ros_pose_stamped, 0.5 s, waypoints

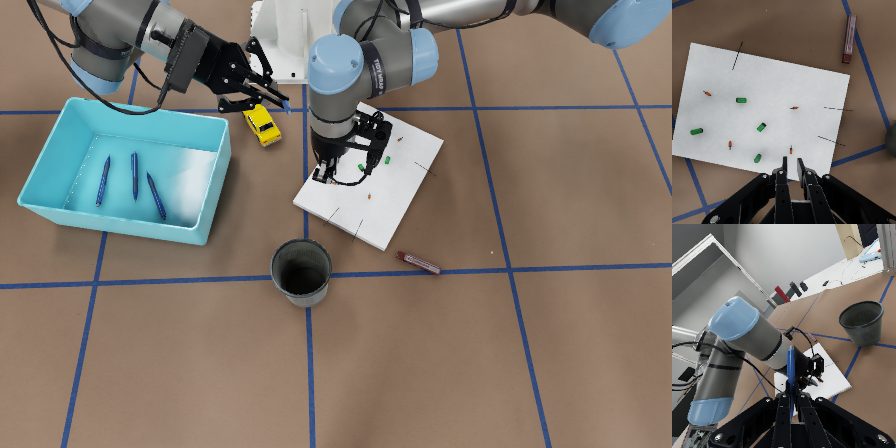R 361 -47 228, 21 84 -49, 55 -52 -65, 9. L 399 40 46, 0 0 -100, 93 -38 0, 20. Camera 847 -9 802, -41 7 -91, 6 100 5
right_pose: {position: {x: 0.3610, y: -0.0465, z: 0.2281}, orientation: {x: -0.840, y: -0.203, z: -0.235, w: 0.446}}
right_gripper: {position: 0.0093}
left_pose: {position: {x: 0.3993, y: 0.0398, z: 0.0465}, orientation: {x: -0.830, y: -0.558, z: 0.001, w: 0.001}}
left_gripper: {position: 0.0201}

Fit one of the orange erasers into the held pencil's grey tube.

right_pose: {position: {x: 0.3609, y: -0.0465, z: 0.2281}, orientation: {x: -0.839, y: -0.202, z: -0.235, w: 0.446}}
right_gripper: {position: 0.0003}
left_pose: {position: {x: 0.3997, y: 0.0442, z: 0.0341}, orientation: {x: -0.831, y: -0.557, z: 0.001, w: 0.002}}
left_gripper: {position: 0.0198}
